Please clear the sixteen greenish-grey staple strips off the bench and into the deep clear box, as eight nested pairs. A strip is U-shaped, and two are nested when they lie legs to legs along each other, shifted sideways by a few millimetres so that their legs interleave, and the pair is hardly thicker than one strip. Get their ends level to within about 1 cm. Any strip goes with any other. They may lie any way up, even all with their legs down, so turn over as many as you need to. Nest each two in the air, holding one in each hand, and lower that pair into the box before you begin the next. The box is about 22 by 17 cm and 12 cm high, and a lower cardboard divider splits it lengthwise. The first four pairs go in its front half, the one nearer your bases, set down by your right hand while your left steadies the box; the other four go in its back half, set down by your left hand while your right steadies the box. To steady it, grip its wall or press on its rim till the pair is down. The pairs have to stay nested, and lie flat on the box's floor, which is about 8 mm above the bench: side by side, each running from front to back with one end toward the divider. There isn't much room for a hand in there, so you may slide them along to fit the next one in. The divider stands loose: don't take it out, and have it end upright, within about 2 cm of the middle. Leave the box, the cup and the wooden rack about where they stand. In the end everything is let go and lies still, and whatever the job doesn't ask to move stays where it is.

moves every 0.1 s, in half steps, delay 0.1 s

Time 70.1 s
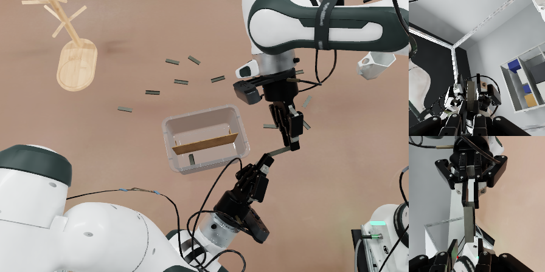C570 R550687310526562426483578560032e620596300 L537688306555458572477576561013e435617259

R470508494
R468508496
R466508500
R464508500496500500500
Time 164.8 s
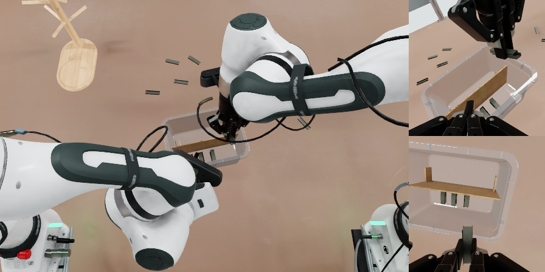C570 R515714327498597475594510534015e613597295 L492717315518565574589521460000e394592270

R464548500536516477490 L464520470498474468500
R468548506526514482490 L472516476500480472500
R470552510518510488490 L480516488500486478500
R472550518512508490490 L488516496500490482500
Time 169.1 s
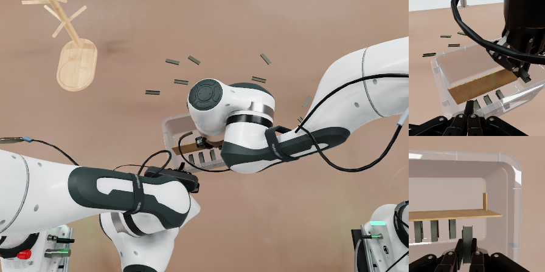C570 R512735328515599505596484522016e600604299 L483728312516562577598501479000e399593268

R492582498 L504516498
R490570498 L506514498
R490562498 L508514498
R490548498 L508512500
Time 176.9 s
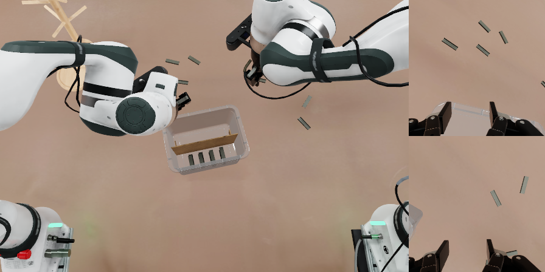C570 R542718377508600504567492574055e617598303 L476720354510588546584468543056e387591281

R523544564490470508500 L501490580480476492500
R515558562490470510500 L501490578482476492500
R509578558490470510500 L501492580482476492500
R503590554490470508500 L501494580480476494500
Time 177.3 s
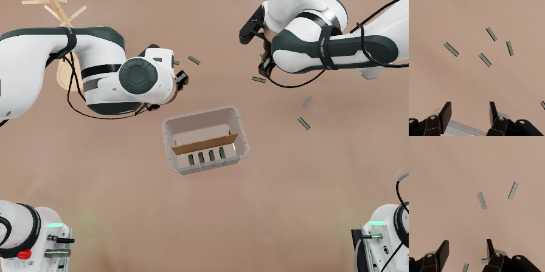C570 R550722386506600504557493582055e619600307 L474720365508592539575469558056e392593283

R501596550492470508500 L501496578480476494500
R497600548492470506500 L499504576480476496500
R495604546494470506500 L499514570478474496500
R493602544494470506500 L503520562476476498500
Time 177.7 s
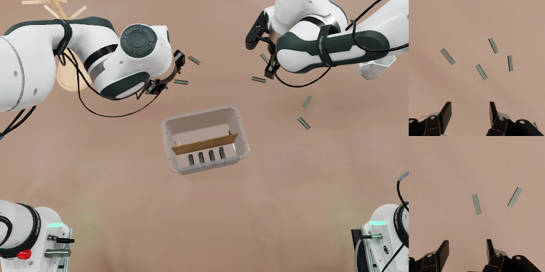C570 R554734391503600502546497589055e619604315 L473721378507594532564471571056e400595286

R489606538496472506500 L505532556476476498500e551534547
R488610534496472506500 L509540550476476498500e549538551
R486610530496474506500 L511544544474476496500
R484582524496482504500 L511556540472472496500
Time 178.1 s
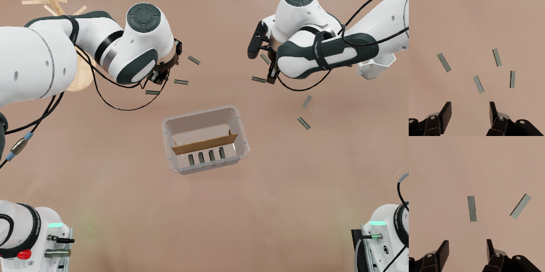C570 R555748395501600501535498594055e618610323 L471727388503597525551477583056e408601292

R484554522496488504500 L514564536472470496500
R482528520498492502500 L518554526474476496500
R484514518498492502500 L522560520474476496500
R486510516498494502500 L524558514474474496500
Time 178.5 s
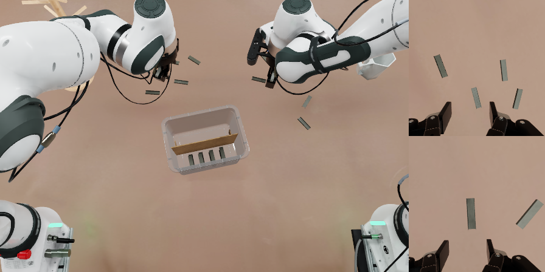C570 R555755396500600500531500595055e617615327 L469738395500599516537485592056e416608300

R486512514498494500500 L524552510476474494500
R488514510 L526546504478478494500
R490514506 L528536498482482494500
R492512500 L528524492482486494500
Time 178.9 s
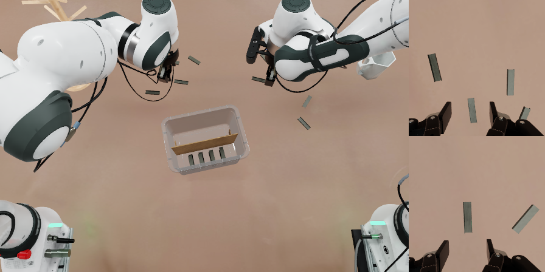C570 R554755397499600501529500596055e617616328 L468748399497600509526492596056e422616306

R494506498 L528514488484490492500
R496500496 L528506484486492492500
R498494496 L528502484486492492500
R500492496 L526500482486492492500
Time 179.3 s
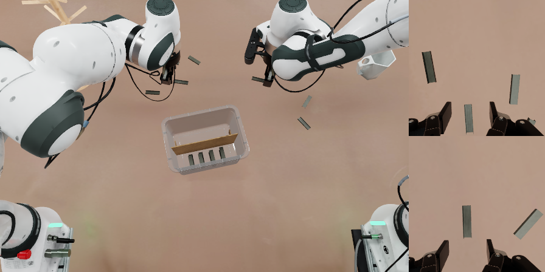C570 R553757398500600499528501596055e617618330 L468754400496600507520494598056e424621309

R502494496 L528498482486494492500
R504494498 L528500484486494492500
R506494498 L526494484488494492500
R506494498 L526490484488496490500
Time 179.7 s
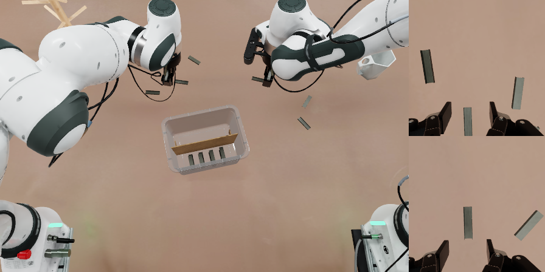C570 R553757398500600499528501596055e616618330 L468757400496600505518496598056e425623310

R506494498 L528484482488498490500
R506494498 L528480480488498490500
R506494498 L528478480490500490500
R506494498 L526478480490500490500
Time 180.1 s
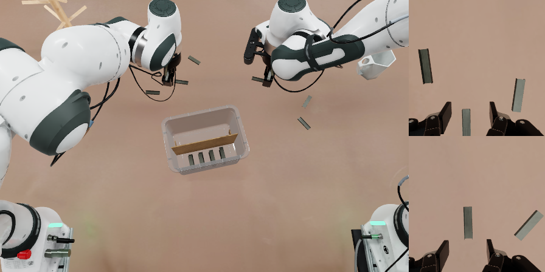C570 R553757398500600499528501596055e616618330 L468758401496600504516497599056e426624311

R506496498 L522480482490502492500
R504498496 L512482486492502494500
R504500496 L504486490496502496500
R504500496 L498488494
